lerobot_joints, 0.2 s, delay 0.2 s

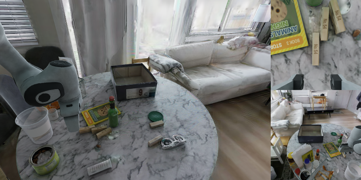R joints -2 13 -4 -148 5 160 69, 438 -51 86, -1 2 -100, -57 -82 -1, 37. Camera 216 -516 568, 69 46 -56, 57 -82 3
{"j1.pos": -2.1, "j2.pos": 13.4, "j3.pos": -3.9, "j4.pos": -147.7, "j5.pos": 5.2, "j6.pos": 160.2, "j7.pos": 69.1, "grip.pos": 47}

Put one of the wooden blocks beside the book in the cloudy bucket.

{"j1.pos": -1.3, "j2.pos": 16.7, "j3.pos": -4.6, "j4.pos": -146.7, "j5.pos": 4.3, "j6.pos": 163.3, "j7.pos": 70.6, "grip.pos": 47}
